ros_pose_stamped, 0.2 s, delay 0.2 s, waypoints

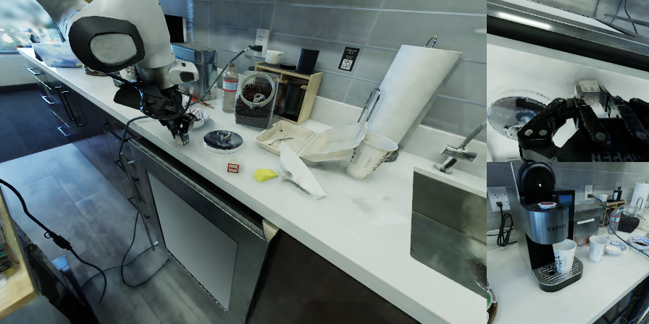R 506 -212 29, 23 4 -97, -25 97 -1, 29. Camera 207 -676 326, 66 47 -58, 63 -77 10
pose: {position: {x: 0.5057, y: -0.2118, z: 0.0290}, orientation: {x: -0.124, y: 0.985, z: 0.008, w: 0.115}}
gripper: {position: 0.0293}

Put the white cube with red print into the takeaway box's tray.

pose: {position: {x: 0.5022, y: -0.2105, z: 0.0414}, orientation: {x: -0.124, y: 0.985, z: 0.015, w: 0.116}}
gripper: {position: 0.0002}
